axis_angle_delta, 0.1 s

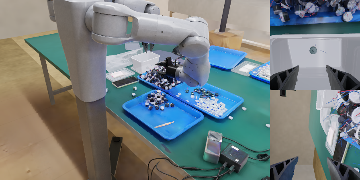R 394 -33 145, -6 98 -17, 7 -17 -98, 38. L 552 215 133, -1 0 -100, -100 -1 1, 37. Camera -391 -798 651, 55 66 -51, 77 -63 0

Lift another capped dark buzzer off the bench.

right position: -0.2 0.4 0.3; rotation: 0.84 0.35 -0.41 2.5; gripper: 3.8
left position: 0.1 0.0 0.0; rotation: 0.20 -0.97 0.11 0.1; gripper: 3.8
